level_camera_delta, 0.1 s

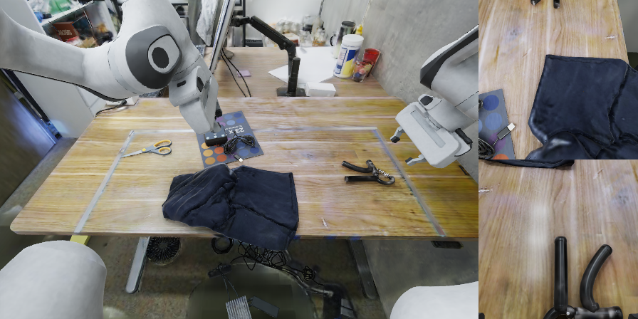R 471 463 470, -43 90 2, -1 -2 100, 78. L -62 346 470, 39 92 0, 0 0 -100, 48. Camera 616, -1 73 69, 100 2 0

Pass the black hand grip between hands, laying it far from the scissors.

R496493487496501499499 L500500500500500500501
